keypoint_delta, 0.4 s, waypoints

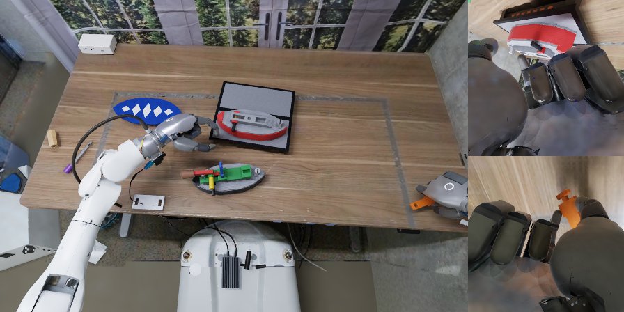R 574 801 225, 43 89 16, 32 1 -95, 24, tips -65 -147 226, -65 -182 227, -31 -144 132, -12 -150 119, 3 -158 114. L -70 710 383, 73 67 -12, 16 0 99, 32, tips -68 144 222, -67 186 222, -29 146 128, -12 151 120, 5 160 111. Camera 855, -1 91 42, 100 2 0

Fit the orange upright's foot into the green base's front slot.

R370432540464516474442519517r500500500 L610407488530465467504469456t498497501i499503500r500500500
